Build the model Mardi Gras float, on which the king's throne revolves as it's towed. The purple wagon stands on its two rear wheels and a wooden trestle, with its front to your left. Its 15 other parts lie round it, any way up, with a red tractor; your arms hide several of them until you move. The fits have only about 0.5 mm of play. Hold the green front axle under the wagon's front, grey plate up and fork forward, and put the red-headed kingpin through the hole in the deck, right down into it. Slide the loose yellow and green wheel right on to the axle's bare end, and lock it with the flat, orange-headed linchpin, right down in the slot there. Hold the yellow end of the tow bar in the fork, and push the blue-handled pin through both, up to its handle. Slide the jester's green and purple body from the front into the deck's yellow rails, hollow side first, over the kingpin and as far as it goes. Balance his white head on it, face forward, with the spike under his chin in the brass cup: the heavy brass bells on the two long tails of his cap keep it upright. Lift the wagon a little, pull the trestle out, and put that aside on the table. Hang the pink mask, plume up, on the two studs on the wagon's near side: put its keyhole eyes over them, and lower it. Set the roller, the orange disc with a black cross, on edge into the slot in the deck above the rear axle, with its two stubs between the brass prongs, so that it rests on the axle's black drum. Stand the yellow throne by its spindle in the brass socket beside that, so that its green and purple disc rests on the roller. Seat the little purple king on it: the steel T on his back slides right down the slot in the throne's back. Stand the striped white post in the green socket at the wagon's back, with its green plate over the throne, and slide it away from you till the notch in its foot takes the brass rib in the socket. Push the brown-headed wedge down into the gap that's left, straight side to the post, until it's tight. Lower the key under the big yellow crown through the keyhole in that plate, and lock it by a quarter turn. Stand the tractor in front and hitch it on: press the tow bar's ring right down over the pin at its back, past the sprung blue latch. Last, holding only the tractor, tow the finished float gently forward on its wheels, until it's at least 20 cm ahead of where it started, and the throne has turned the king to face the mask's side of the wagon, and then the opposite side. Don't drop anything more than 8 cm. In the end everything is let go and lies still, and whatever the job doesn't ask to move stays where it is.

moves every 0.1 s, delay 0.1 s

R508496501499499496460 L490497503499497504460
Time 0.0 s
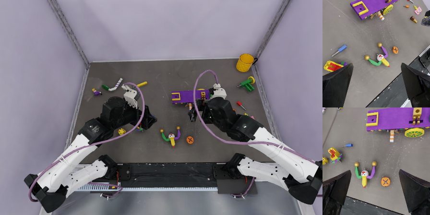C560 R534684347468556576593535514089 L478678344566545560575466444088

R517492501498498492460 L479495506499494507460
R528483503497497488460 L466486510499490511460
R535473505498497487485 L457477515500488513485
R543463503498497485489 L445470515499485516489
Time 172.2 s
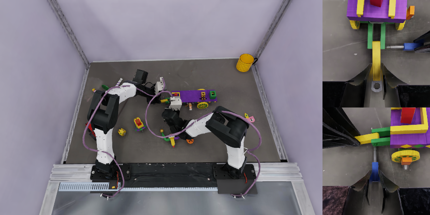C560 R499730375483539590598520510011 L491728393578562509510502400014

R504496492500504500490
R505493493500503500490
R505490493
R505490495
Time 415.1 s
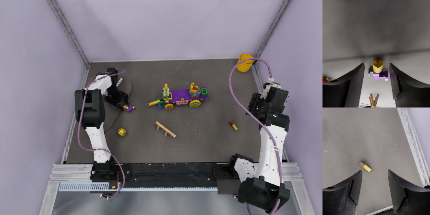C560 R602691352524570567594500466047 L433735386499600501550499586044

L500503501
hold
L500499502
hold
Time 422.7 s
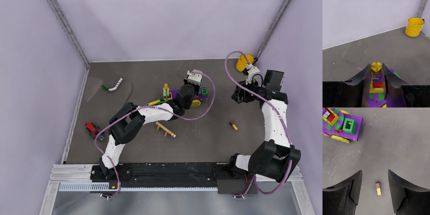C560 R583692376462562568591512540047 L538686400540499591591500460018

R446496534532450512500
R447502527533452513500
R452509518529459514500
R456514509525464515500
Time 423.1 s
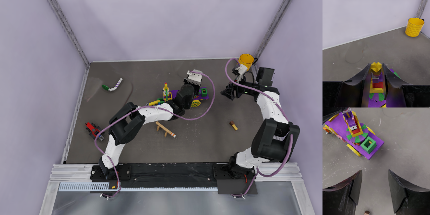C560 R572697387429543557565507576047 L538686400540499591591500460018

R465514503519472513500
R472512501516477512500
R478510497510483510500
R481510495505487509500
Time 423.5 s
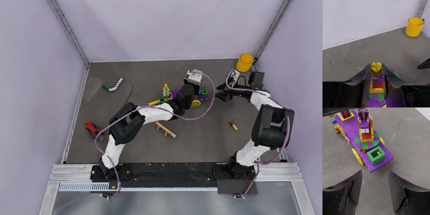C560 R564705390414528544546500589047 L538686400540499591591500460018

R484505493502491507500
R487500493501493506500
R489496494501494505500
R490494494501494505500
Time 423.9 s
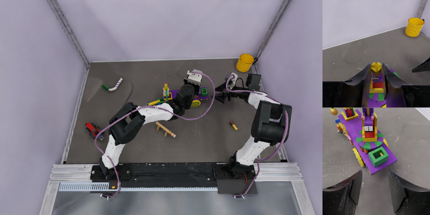C560 R562708390412524540541499591047 L538686400540499591591500460018

R490495494500495505500
R490495494500495505500
R491496495499496504500
R494499495498497503500
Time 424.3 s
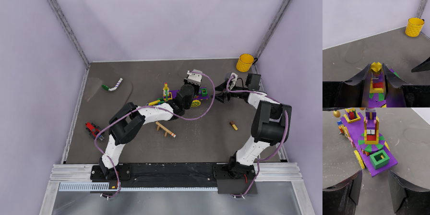C560 R561707389410522538539498592047 L538686400540499591591500460018

R497500496498498502500
R499501498
hold
hold
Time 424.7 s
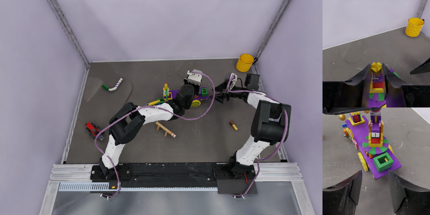C560 R560707388409519536536500593047 L538686400540499591591500460018

hold
hold
R501499502
R502498502
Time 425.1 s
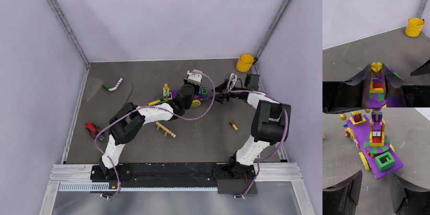C560 R559707387409520535536502593047 L538686400540499591591500460018

R502498503
R501498502
R501499502
hold
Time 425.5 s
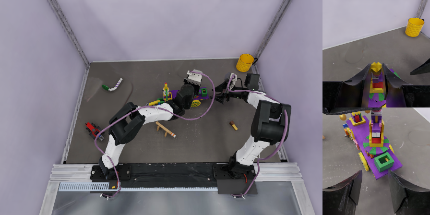C560 R560707388409520535536501593047 L538686400540499591591500460018

hold
L500501500
L501502500
L500504501
L500505501
L500507501
L500507500
L500506500
L500505500
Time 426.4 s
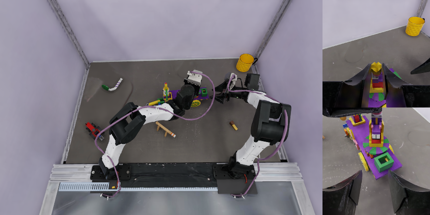C560 R560707388409520535536500593047 L538687400540499591591501460018

L500504500
L499505499
L499505499
L499504499
